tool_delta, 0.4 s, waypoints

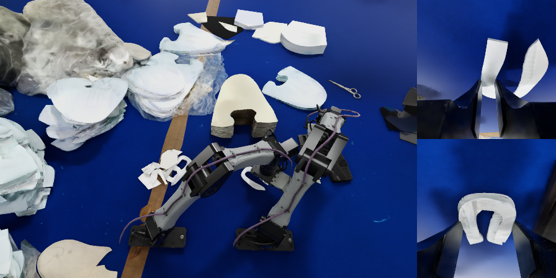R 422 948 492, 0 100 -1, 100 0 -2, 64. L 190 935 434, 8 100 6, -65 9 -76, 17. Camera 969, -1 84 54, 100 1 0

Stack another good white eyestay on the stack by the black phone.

R501500501500500500481 L494525516488496502483
